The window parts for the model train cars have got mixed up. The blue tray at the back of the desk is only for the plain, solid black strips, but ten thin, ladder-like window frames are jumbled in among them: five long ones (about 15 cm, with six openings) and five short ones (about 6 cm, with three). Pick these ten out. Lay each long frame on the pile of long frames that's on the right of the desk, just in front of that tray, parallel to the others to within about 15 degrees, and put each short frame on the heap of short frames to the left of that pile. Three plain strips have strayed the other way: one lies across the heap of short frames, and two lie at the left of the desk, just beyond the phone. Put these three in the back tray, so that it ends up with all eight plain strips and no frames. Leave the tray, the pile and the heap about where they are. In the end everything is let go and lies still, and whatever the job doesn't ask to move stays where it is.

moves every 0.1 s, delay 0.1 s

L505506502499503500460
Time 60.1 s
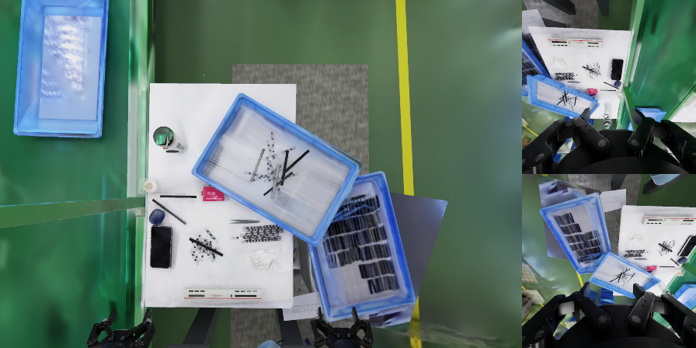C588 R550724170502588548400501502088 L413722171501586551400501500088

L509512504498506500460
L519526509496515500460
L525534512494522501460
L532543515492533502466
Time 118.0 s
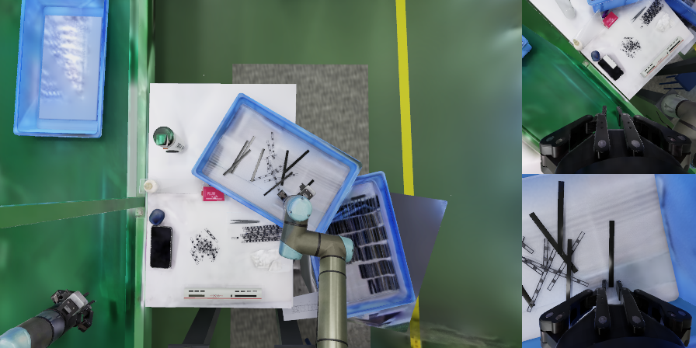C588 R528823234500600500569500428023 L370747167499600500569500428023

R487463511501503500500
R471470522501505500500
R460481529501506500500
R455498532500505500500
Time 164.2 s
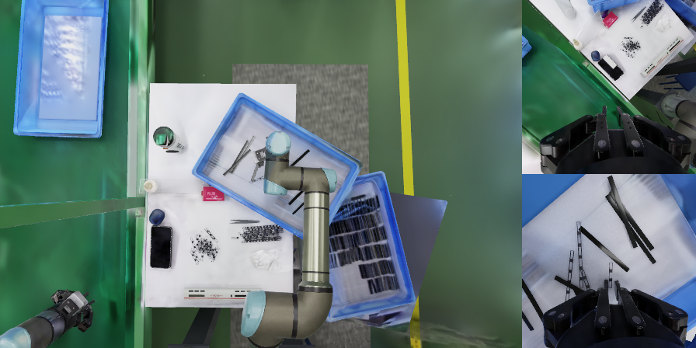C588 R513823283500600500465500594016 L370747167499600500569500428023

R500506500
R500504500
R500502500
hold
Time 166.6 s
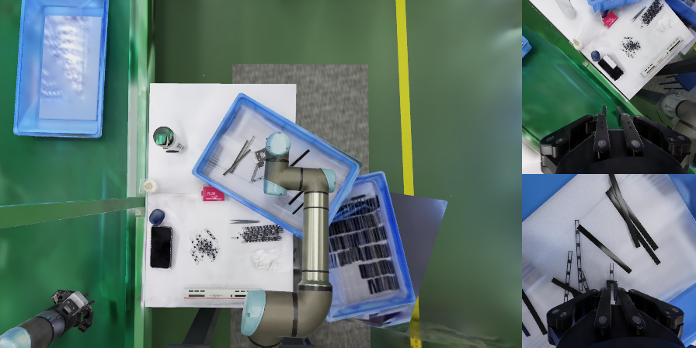C588 R513824283500600500466500594007 L370747167499600500569500428023

R494455493
R490458489
R489468489
R492478491
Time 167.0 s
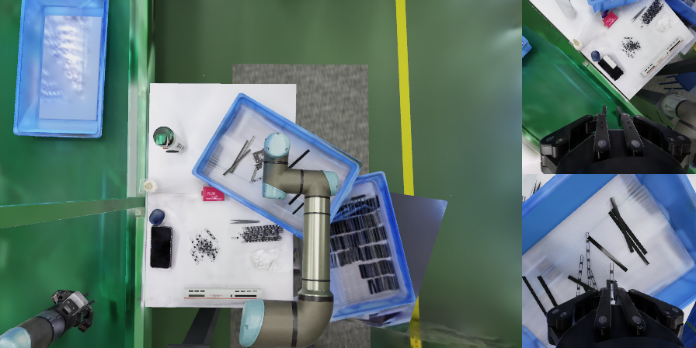C588 R511811280500600500466500594007 L370747167499600500569500428023

R495489495
R498493498
R499497500
R499497500
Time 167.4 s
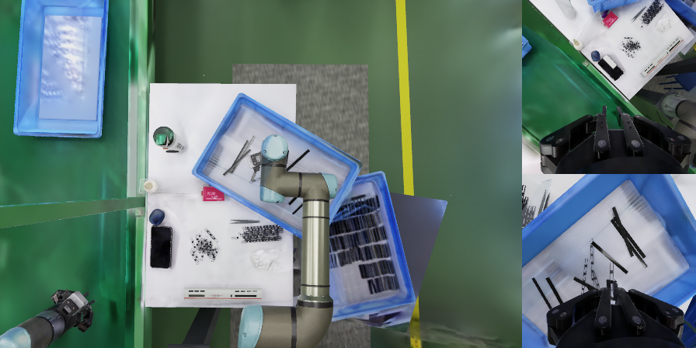C588 R510807278500600500466500594007 L370747167499600500569500428023

R499497500
R499497500
R500498501
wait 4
R497492496
R494484492
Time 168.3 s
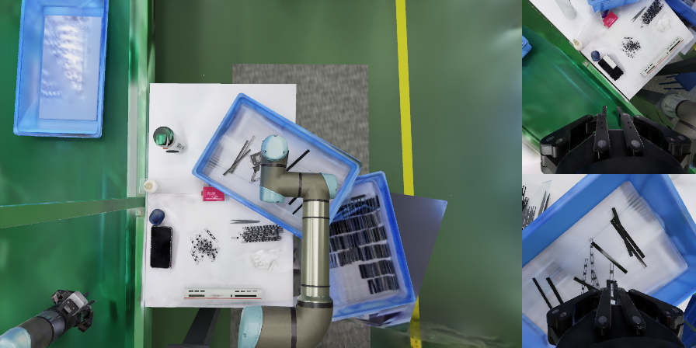C588 R509807278500600500466500594007 L370747167499600500569500428023

R481479474
R470480458
R458485441
R455489437
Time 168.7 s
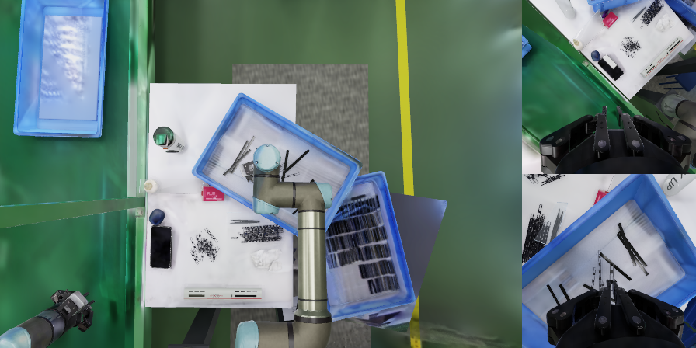C588 R502800268500600500466500594007 L370747167499600500569500428023

R452495432
R452497432
R451499432
R451500432
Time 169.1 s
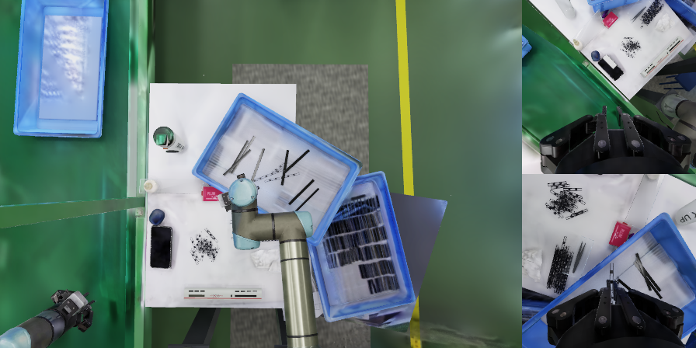C588 R485798244500600500466500594007 L370747167499600500569500428023

R451501432
R452503432499499500500
R453509433
R453515434
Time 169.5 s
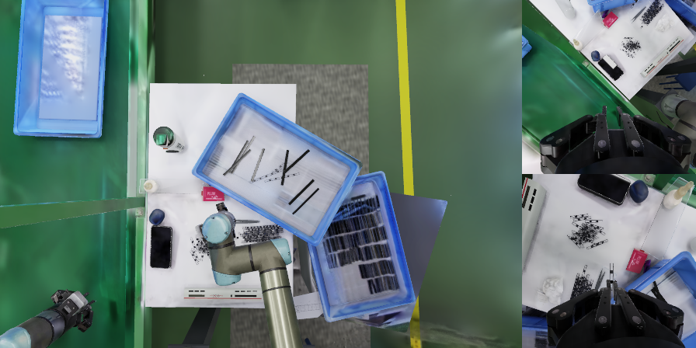C588 R468798219500600500466500594007 L370747167499600500569500428023

R458530440
R462540447
R476548465
R485549479
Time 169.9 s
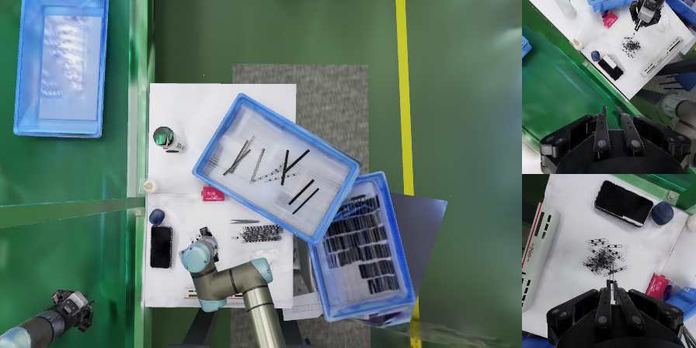C588 R453809199500600500465500594007 L370747167499600500569500428023

R495540492
R497530495
R500515498
R500508499
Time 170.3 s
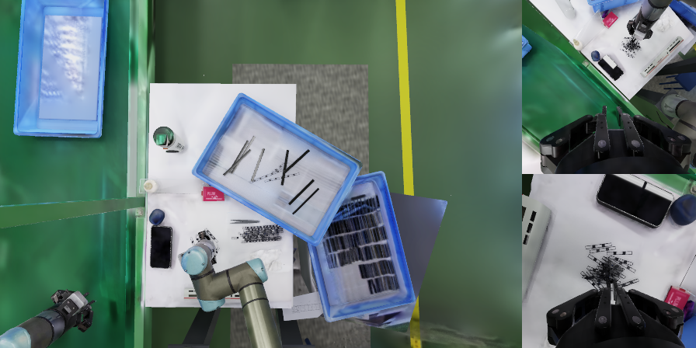C588 R451821196500600500465500594007 L370747167499600500569500428023

R500502499
R500502499
hold
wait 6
R500500500500500500516
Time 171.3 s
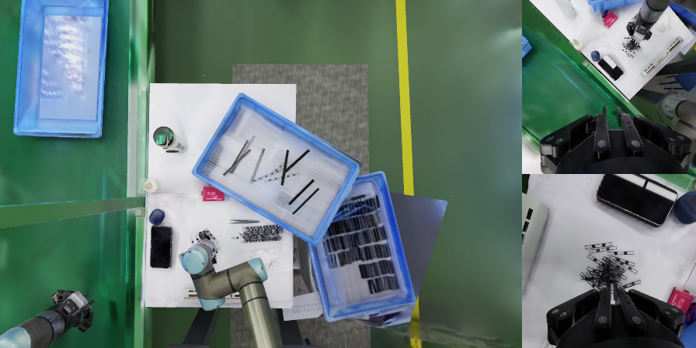C588 R451823195500600499465501594007 L370747167499600500569500428023

R500500500500501500516
R500490500500500500514
R501481500
R507461507501498500500
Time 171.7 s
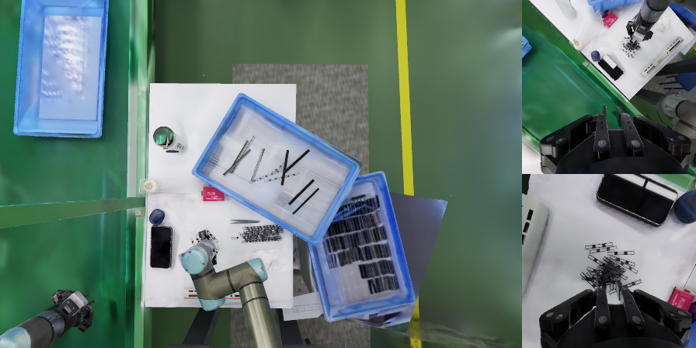C588 R451821195500600499466501594023 L370747167499600500569500428023

R513448514501498500500
R529445531501496500500
R541453542500495500500
R554468553500494500500
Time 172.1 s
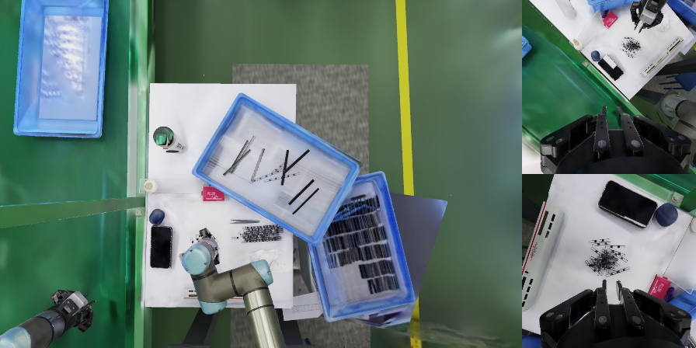C588 R457805201500600499462501593023 L370747167499600500569500428023

R557478554501493500500
R559490556501493500500
R559495556500492500500
R559498557500492500500
